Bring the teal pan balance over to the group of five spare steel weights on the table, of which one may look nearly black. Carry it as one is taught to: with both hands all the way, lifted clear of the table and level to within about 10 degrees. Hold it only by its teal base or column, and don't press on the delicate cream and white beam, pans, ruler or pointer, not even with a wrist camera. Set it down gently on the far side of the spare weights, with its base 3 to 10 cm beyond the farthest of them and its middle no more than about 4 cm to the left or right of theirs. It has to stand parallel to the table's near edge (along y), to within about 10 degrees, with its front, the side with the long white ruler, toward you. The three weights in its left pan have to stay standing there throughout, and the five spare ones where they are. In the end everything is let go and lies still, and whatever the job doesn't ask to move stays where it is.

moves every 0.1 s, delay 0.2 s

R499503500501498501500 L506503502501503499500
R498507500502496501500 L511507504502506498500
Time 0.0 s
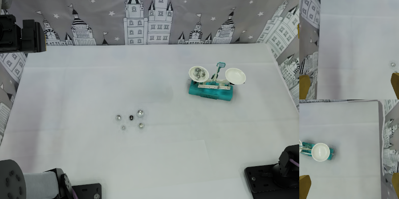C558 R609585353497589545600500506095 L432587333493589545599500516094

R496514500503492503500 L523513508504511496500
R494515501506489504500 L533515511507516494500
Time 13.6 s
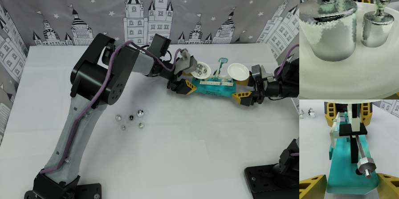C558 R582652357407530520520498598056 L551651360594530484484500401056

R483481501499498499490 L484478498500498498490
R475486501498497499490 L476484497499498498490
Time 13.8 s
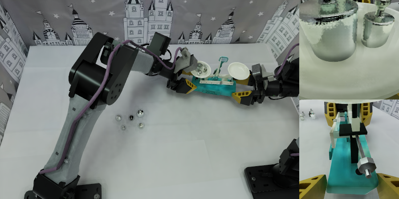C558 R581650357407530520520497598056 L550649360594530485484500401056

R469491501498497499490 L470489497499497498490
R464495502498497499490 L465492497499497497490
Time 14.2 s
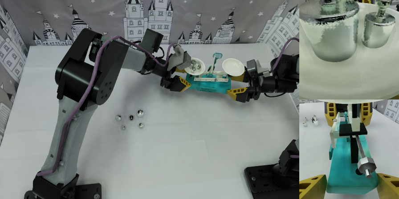C558 R572647356406530515516499599056 L541646359594531488488498401056

R454496507502496498490 L455493500503496497490
R466496507503498497490 L467492501504498496490
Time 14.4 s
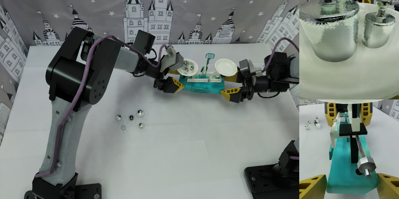C558 R566647356405529512513502599056 L535646358595531490491496401056

R466496508504499497490 L467491502504498496490
R463496508504499498490 L464491502505497496490
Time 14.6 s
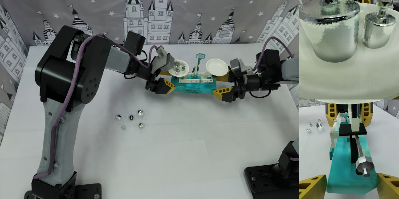C558 R559647356405529508509503600056 L528646357595531492493495400056

R465496507503499498490 L467491501504497497490
R462497507503499498490 L463491501504497497490
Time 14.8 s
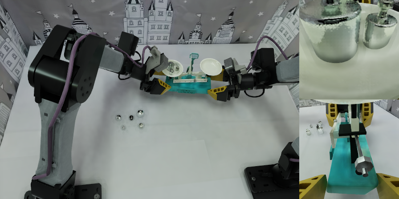C558 R555647356405530507508503600056 L524646356595531493495495400056

R460499507502499498490 L461492501504497497490
R463500507 L465494500504497497490
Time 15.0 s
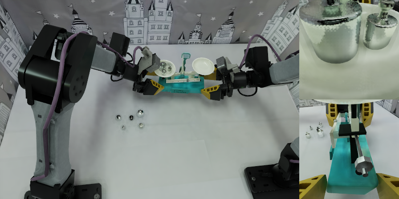C558 R549646356405530505506502600056 L518646356595530495497496400056

R460501507501498499490 L461494500503497497490
R458501508501498499490 L459492500504497497490
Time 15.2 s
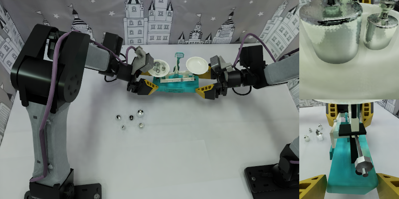C558 R543646356405531503504502600056 L512646355595530497499495400056

R463500508 L465492501504497497490
R461500507502499499490 L463490499505497496490
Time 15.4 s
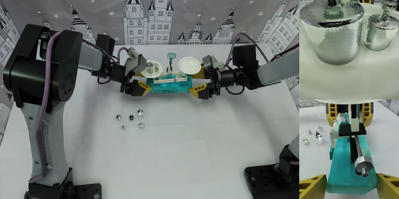C558 R538646357405531501502502600056 L507646355595531499501494400055

R459501506501499500490 L461490498505497496490
R465501506 L467491499504498496490
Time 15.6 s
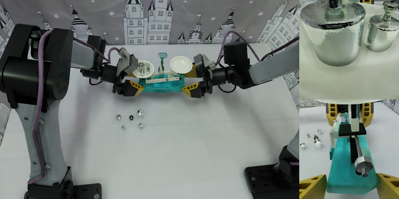C558 R532646357405531499500502600056 L501646355595531501503494400055

R464504506501499500490 L466493498504498496490
R464505506501499499490 L466494499505498496490
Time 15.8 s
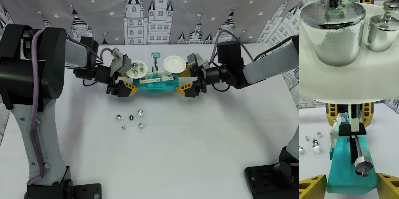C558 R526646357405531497497502600056 L495646354595531504506494400055

R461511508501499499490 L463500500505497496490
R461518506500499499490 L464507499504497495490
